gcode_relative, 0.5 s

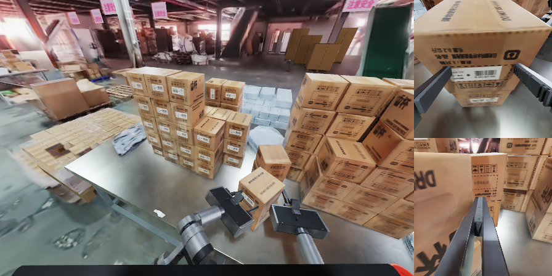R 505 -340 197, 97 -16 -19, -17 -99 0, 0. L 463 -171 206, 50 -73 -47, -82 -57 1, 78. Base. Head 0 36. Camera 141 -1 754, 81 0 -58, 0 -100 0

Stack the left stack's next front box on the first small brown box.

T1 G91 G1 X0.1 Y-2.6 Z0.4
T2 G91 G1 X0.8 Y1.2 Z-1.5 A0.3 B-0.1 C0.0 S76.0
